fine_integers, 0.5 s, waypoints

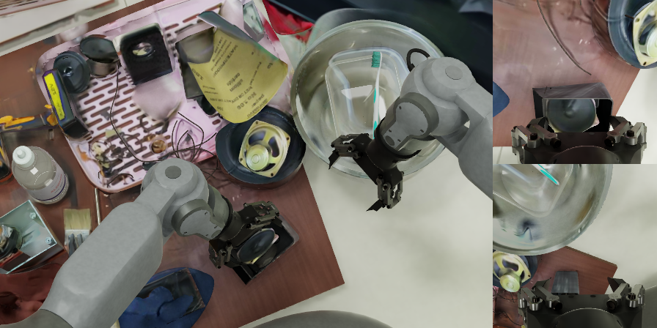R 362 -252 163, -6 31 -95, -94 -34 -5, 88. L 344 -94 51, -24 -36 -90, 32 -91 27, 94. Camera 146 8 1365, 25 -10 -96, -36 -93 0
36194,-25198,16337,-23821,16597,3369,8802,34417,-9381,5123,27528,4081,-4216,9377

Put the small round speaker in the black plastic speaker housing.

36216,-25224,16354,-23821,16581,3381,8796,34164,-8260,9168,27520,4094,-4223,9401
